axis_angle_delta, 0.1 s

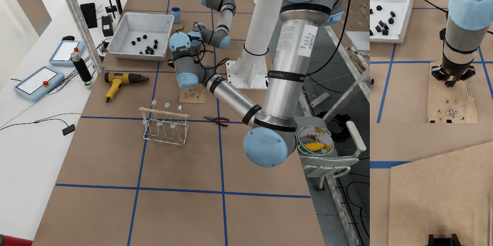R 359 98 32, 0 0 -100, -100 1 0, 27. L 416 270 279, 0 -54 -84, -100 1 0, 17. Camera 377 1111 1000, 2 -57 -82, -100 -3 0

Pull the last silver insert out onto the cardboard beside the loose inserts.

right position: -0.2 0.3 -0.9; rotation: -0.95 0.14 0.29 0.2; gripper: 0.0
left position: 0.0 0.5 0.1; rotation: -1.00 0.01 0.03 1.6; gripper: 1.6
